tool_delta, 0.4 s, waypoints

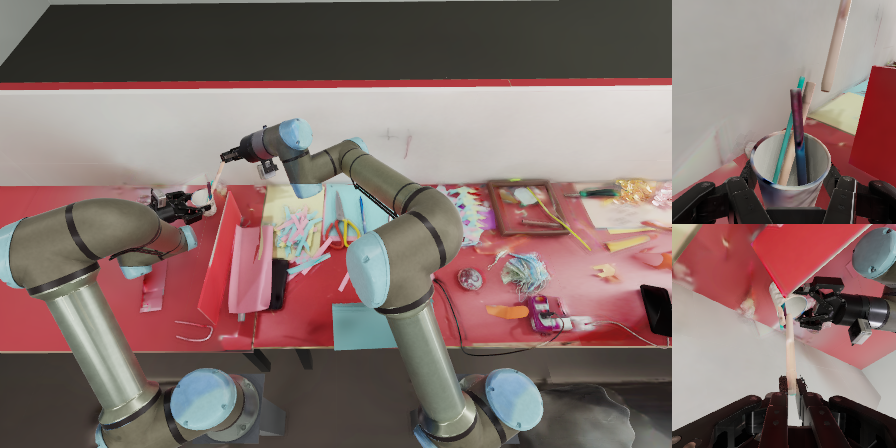R -332 784 727, -78 56 29, -56 -40 -73, 11. L -460 983 709, 67 40 62, 68 0 -73, 67. Camera 1041, -1 85 53, 100 1 0

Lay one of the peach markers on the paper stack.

R561374422532527530490 L500500500500500500460
